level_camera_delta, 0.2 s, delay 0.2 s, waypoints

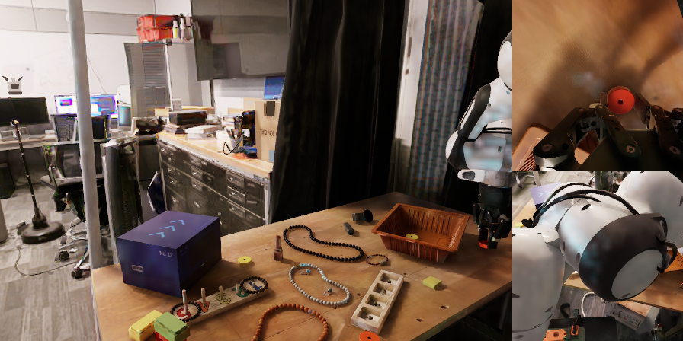R 629 440 857, 0 100 -1, -5 -1 -100, 35. Camera 466, -1 25 97, 100 3 0

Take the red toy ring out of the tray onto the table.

R502509501501501500470
